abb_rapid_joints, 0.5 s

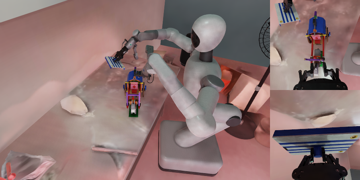R joints 96 48 -84 -82 -79 -51 10, 634 -158 311, 67 37 -65, -48 88 1, 20. L joints -106 63 73 -103 -45 50 -74, 399 141 392, 24 -62 -75, -97 -16 -18, 24. Camera 349 975 1016, 8 -74 -66, -99 -11 0
T_ROB_R: MoveAbsJ [96.1,48.3,-84.3,-81.5,-79.2,-50.7,9.6], vmax, fine, tool0;
T_ROB_R: g_MoveTo 19.8;
T_ROB_L: MoveAbsJ [-105.6,63.2,73.2,-102.7,-45.2,49.6,-73.8], vmax, fine, tool0;
T_ROB_L: g_MoveTo 24.3;

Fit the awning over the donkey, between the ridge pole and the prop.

T_ROB_R: MoveAbsJ [95.8,40.7,-80.3,-84.5,-63.3,-45.4,30.5], vmax, fine, tool0;
T_ROB_R: g_MoveTo 0.0;
T_ROB_L: MoveAbsJ [-112.3,62.1,80.7,-101.5,-48.9,48.1,-71.5], vmax, fine, tool0;
T_ROB_L: g_MoveTo 23.7;
